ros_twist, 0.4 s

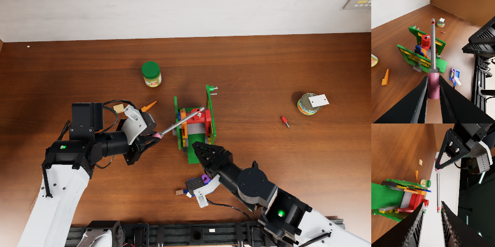R 220 -2 206, 70 66 -27, 18 20 96, 31. L 257 115 193, 29 -75 -60, -86 -47 17, 18. Camera 67 31 785, 36 0 -93, -2 -100 -1

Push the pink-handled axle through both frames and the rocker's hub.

right_twist: {linear: {x: 0.007, y: 0.002, z: -0.028}, angular: {x: 0.30, y: 0.15, z: -0.23}}
right_gripper: {position: 0.031}
left_twist: {linear: {x: 0.070, y: 0.096, z: 0.009}, angular: {x: 0.18, y: -0.16, z: -0.20}}
left_gripper: {position: 0.000}
